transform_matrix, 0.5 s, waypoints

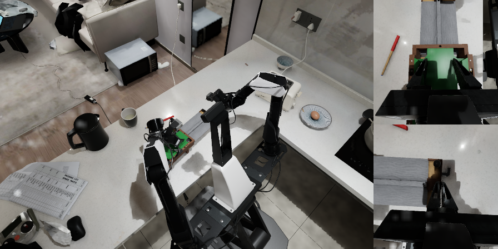R 332 -242 88, 57 4 -82, 2 -100 -4, 5. L 334 20 121, 2 -72 -69, -100 -2 -1, 55. Camera -158 469 1154, 41 -42 -81, -72 -69 0
right matrix: 0.820 0.016 0.572 0.332 -0.011 -0.999 0.044 -0.242 0.572 -0.042 -0.819 0.088; gripper: 0.005
left matrix: 0.005 -1.000 0.020 0.334 -0.694 -0.018 -0.720 0.020 0.720 -0.011 -0.694 0.121; gripper: 0.055

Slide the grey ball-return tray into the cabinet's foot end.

right matrix: 0.821 0.018 0.571 0.332 -0.010 -0.999 0.047 -0.206 0.571 -0.044 -0.820 0.088; gripper: 0.000
left matrix: 0.018 -1.000 0.008 0.334 -0.710 -0.018 -0.704 0.019 0.704 0.007 -0.710 0.117; gripper: 0.056
